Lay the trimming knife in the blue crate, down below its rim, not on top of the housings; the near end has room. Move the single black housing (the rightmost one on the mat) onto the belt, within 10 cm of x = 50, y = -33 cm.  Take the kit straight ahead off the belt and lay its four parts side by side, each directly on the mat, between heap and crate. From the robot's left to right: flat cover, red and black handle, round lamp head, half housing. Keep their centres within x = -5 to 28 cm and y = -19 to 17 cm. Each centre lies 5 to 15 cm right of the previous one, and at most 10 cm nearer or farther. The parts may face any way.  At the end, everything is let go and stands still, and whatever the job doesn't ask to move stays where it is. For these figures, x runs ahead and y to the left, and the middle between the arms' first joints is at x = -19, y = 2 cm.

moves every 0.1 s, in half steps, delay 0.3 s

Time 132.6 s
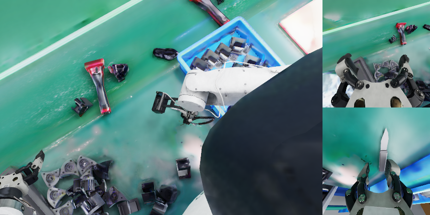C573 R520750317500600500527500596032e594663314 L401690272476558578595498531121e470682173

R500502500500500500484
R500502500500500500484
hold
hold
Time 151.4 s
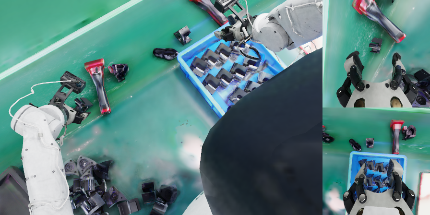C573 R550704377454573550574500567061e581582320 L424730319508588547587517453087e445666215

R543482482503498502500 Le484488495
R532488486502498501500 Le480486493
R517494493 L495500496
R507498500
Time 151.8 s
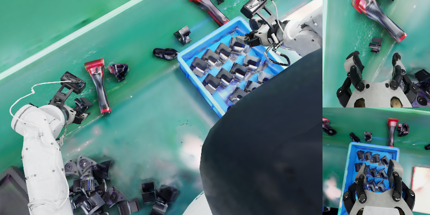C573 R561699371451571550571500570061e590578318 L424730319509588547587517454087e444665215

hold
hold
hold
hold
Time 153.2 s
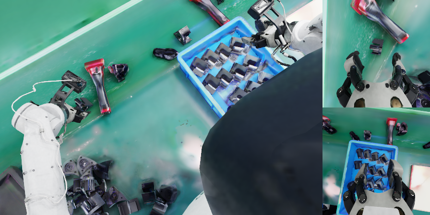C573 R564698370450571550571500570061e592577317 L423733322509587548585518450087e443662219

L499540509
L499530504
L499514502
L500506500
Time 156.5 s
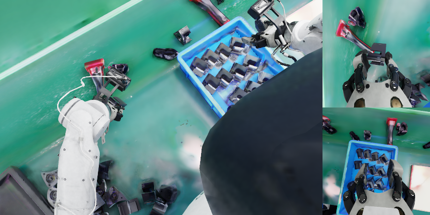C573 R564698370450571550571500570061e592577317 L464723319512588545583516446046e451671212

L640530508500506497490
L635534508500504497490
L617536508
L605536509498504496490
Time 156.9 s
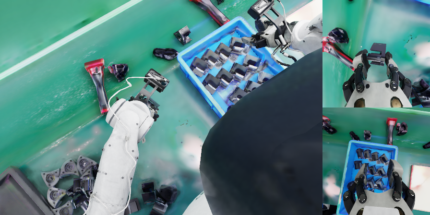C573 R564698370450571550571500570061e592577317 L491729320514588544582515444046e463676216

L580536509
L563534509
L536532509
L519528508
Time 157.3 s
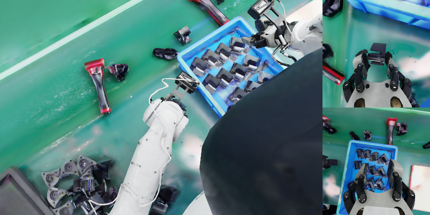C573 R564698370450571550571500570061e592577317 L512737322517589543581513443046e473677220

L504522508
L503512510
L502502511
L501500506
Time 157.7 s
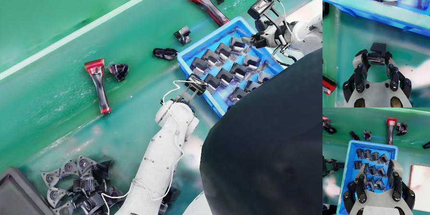C573 R564698370450571550571500570061e592577317 L517744322517589542581512443046e478676222

hold
hold
hold
L499500502500500500519
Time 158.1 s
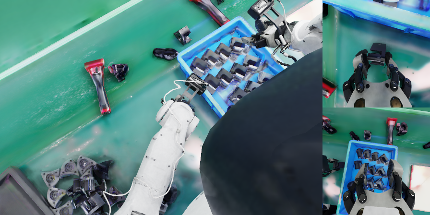C573 R564698370450571550571500570061e592577317 L517744323517589543581512443046e478676223

L499498502500500500519
L499498502500500500516
L500494503
L500474497
L500458493
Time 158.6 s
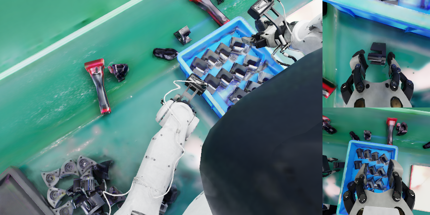C573 R564698370450571550571500570061e592577317 L517745323517589543581512443063e478676223

L498428489
L495408484502498497500
L461396492506486495500
L429398496505476494500
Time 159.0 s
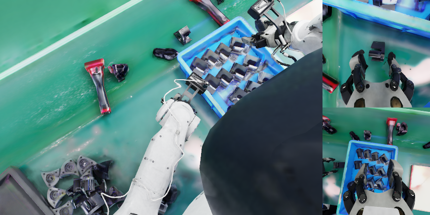C573 R564698370450571550571500570061e592577317 L516737321516589542581512442063e476677221

L391430510505466494500e456498483
L375458523507458490500e455496484
L361486528506456492500
L365498530507456493500
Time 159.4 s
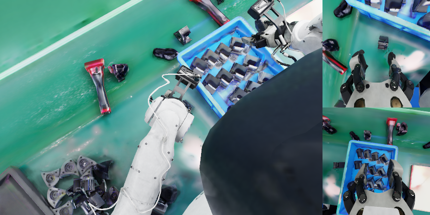C573 R564698370450571550571500570061e592577317 L504719320514588546589510455063e470677218

L365514530507456493500
L363520532507456493500
L367524530505458494500
L370522529506460495500
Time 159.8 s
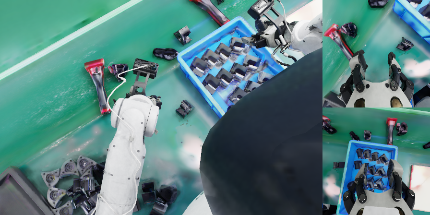C573 R564698370450571550571500570061e592577317 L477718326503584553599506485063e464676216

L387522527506464495500
L404522524505468496500
L428522522505476496500
L442524519504480498500
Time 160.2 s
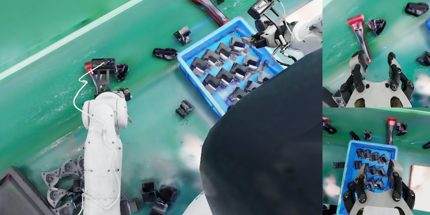C573 R564698370450571550571500570061e592577317 L452724331490582556599502514063e462675217

L468524514501488498500
L487522511
L497510508
hold
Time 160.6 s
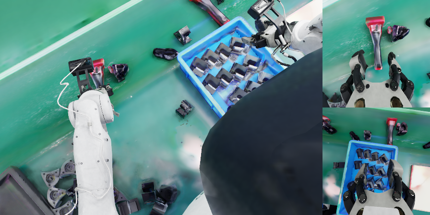C573 R564698370450571550571500570061e592577317 L440729335484581556596500527063e462673221

L500494503
L500496503
hold
hold
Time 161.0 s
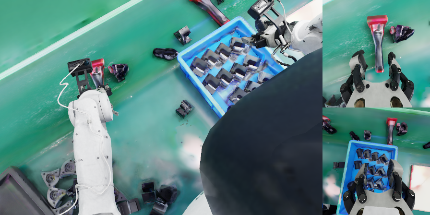C573 R564698370450571550571500570061e592577317 L439731335484581556596500528063e462672223

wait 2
L501508508
L504516515
L504532518
L503542520
L502548514
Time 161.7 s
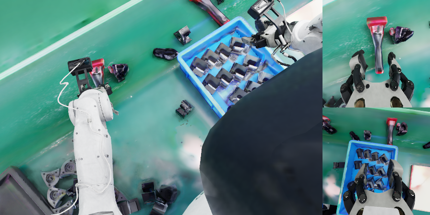C573 R564698370450571550571500570061e592577317 L440732337484581557596500528063e463671224

L500548510
L498538506
L498528503
L499512502
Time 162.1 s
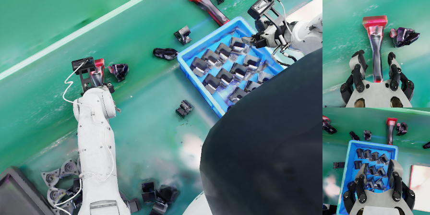C573 R564698370450571550571500570061e592577317 L440741341484581557596500528063e465668230

L500504500
hold
hold
hold
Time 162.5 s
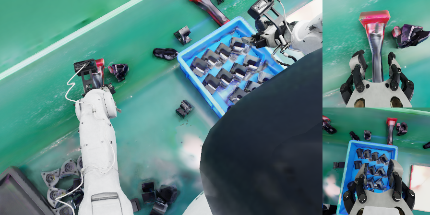C573 R564698370450571550571500570061e592577317 L440744341484581556596500528063e466666233

hold
L500500500500498500460
L500500500500498500460
L501500498500500500460
L500502497500500500470
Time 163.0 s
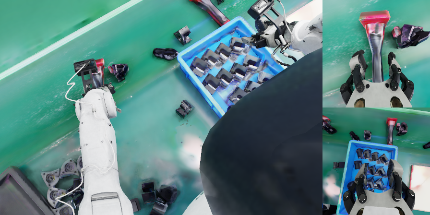C573 R564698370450571550571500570061e592577317 L440744342484581556596500528050e466666233

L498502499502500501471
L498500499502500501471
hold
hold
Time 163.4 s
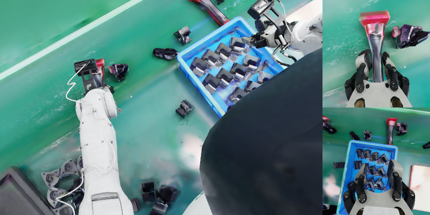C573 R564698370450571550571500570061e592577317 L440744342484581557596500528031e466667233

hold
hold
hold
L496478495
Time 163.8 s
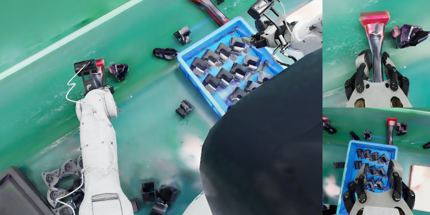C573 R564698370450571550571500570061e592577317 L440744341483581557596500528031e465668231

L495454489
L501420481
L508400471
L543412444
L574434418
L604482405
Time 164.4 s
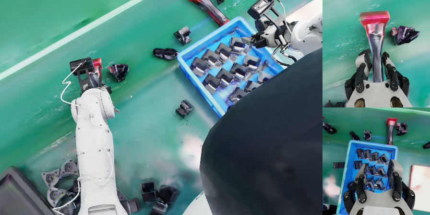C573 R564698370450571550571500570061e592577317 L440731336483581556596500528031e464672222

L608510405501504498490
L614532404
L612540406e557526408
L604544417500504497490e557518418
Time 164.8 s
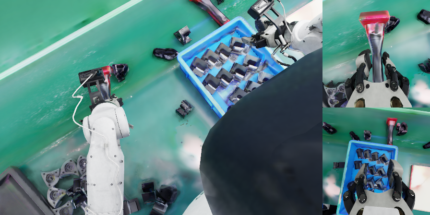C573 R564698370450571550571500570061e592577317 L456724319483580557596501528031e467680205

L597546427
L575546443
L560550455
L532544479
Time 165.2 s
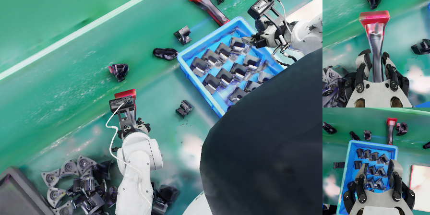C573 R564698370450571550571500570061e592577317 L474731304484581557596500527031e475684190

L515542493
L504528505
L502520504
L502508504
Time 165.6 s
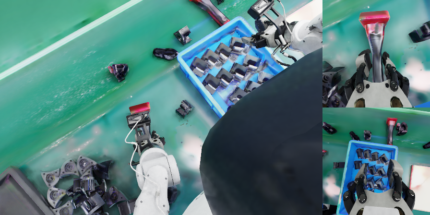C573 R564698370450571550571500570061e592577317 L483741297484581557596500527031e480685183

L499500504
L499500504
hold
hold
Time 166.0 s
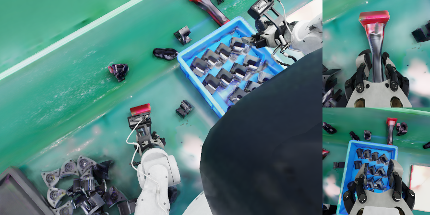C573 R564698370450571550571500570061e593577317 L484744297484581557596500527031e481685184

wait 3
R501500498e506500499
R504502495497500500500e521502498
R504506491494498501500e540504497
R503508490493496503500e559508493
R501510488492496504500e576514491
R499510487492494504500e589522486
R495512486492492504500e598532480
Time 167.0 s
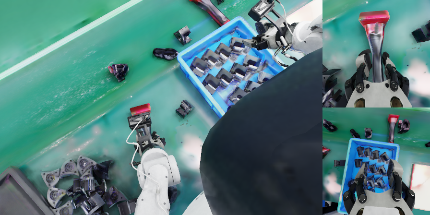C573 R565700368449573546569503572061e600578316 L484744297484581557596500527031e481685184

R490512490494492505500e604544476
R484512491496492505500e604558472
R478512496498492503500e599572468
R470510501499490504500e592588468
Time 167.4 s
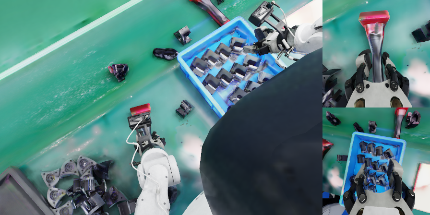C573 R565704363446575537565509576061e618585312 L484744297484581557596500527031e481685184

R463508510504492505500e579602469
R457508516505494504500e563612471
R449504520506494502500e545620476
R444498526508496503500e525622479
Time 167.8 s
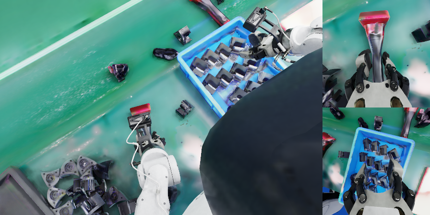C573 R561708362444576532559509581061e635601307 L484744297484581557596500527031e481685184

R441494531508500503500e509622484
R438492531509502501500e491618489
R438488531509502501500e479608492
R440484528506504502500e470596498
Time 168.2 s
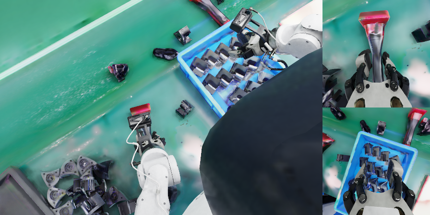C573 R552710366444576533555505583061e642624302 L484744297484581557596500527031e481685184

R444480529503506502500e463584500
R449480522503504502500e462570502
R459482520503504502500e466554503
R468486514e472538502
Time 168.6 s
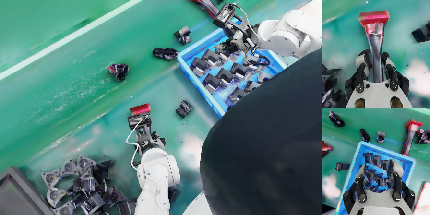C573 R541709371445575537557501582061e637644301 L484744297484581557596500527031e481685184

R480490510e482522502
R491494506e492508501
R498498503
hold
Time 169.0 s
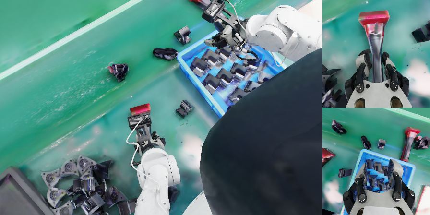C573 R534706373445574539558501581061e632652302 L484744297484581557596500527031e481685184

hold
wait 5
R482514502498498496531 L500498503500502500540
R465528504496496492531 L500498503500502500540
R431544507494490488520 L499498502500502500535
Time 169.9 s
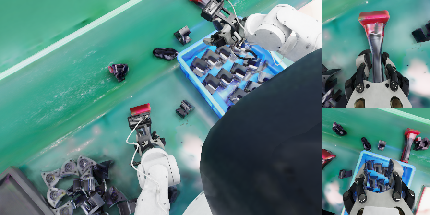C573 R534706374445574539558501581061e630654302 L484744297484581557596500527031e481685184

R413556511491488486500 L500498500500500500515
R393566511489486485500 L501480496
R389572516490484480500 L501462491
R396570514491486481500 L487438483
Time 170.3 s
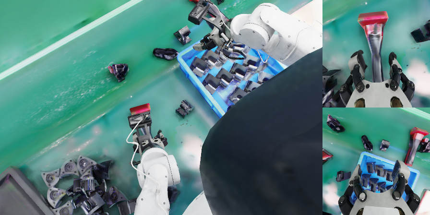C573 R523716375451581532554499584091e616661306 L484743297485581557597500526070e480685183

R409562513493490485500 L474424474503500500500
R433556511494492488500 L436418473508498503500
R449548510494494491500 L411422470508498503500
R471538509499498494500 L390430467508496503500
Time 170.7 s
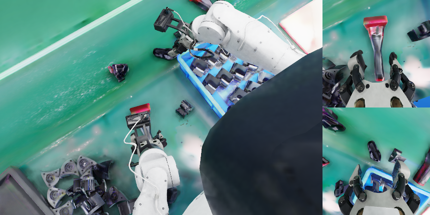C573 R503731377459588522545498589092e590665312 L481732294485581557596500526070e477684180

R486530505 L385434468509496504500
R497518500 L380444468509496504500
R500506500 L378446471509494504500e469478461
L375450471509494504500e473480466
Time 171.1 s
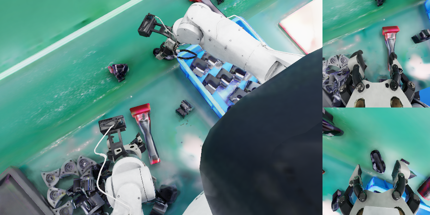C573 R496739379462590520542498591092e576663314 L462718288483577561596499528070e469681172

L375452471509494504500
L375456469506494505500
L381456470506496505500
L394462473506496505500
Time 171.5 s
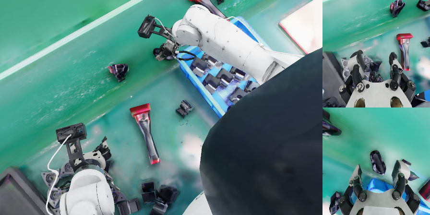C573 R496740379463591520543498590092e575663313 L441709284481573566595499530070e462677166

L404468475505494504500
L425476480503496502500
L436476486505498504500
L454482489
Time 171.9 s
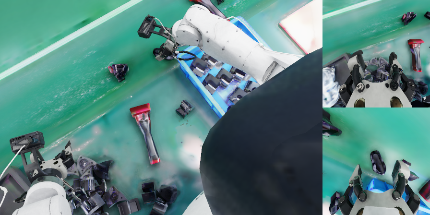C573 R496740379462590520542498591092e575663313 L417700278477569569595499533070e455672161

L464486491
L484492495
L494496498e505504504
Le508506503
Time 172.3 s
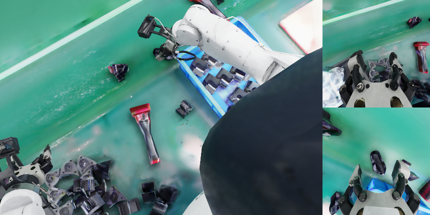C573 R496740379462590520542498591092e575663313 L407696276476567570594499533070e453671161

hold
hold
hold
R500512503
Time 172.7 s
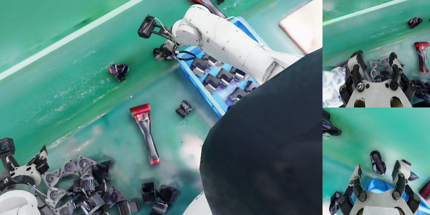C573 R496740379462590520542498591092e575663313 L406696276475567570594499534070e453671161

R499524504499504502500
R500536503
R498542503498504499500
R498536503
R498526503
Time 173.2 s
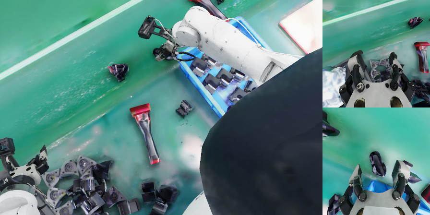C573 R496744379462590520544498590092e572663313 L406696276475567570594500533070e453671161

R500512503
R502504501
hold
hold
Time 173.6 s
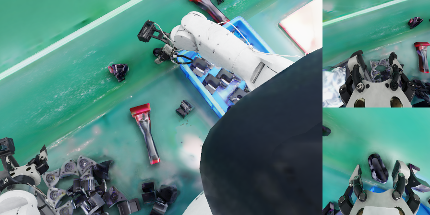C573 R496750380463591520545499589092e567662312 L406696276475567570594500533070e453671161

R500500500500500500460
R500500500500500500460
R500500500500500500460
R498500499500500500460
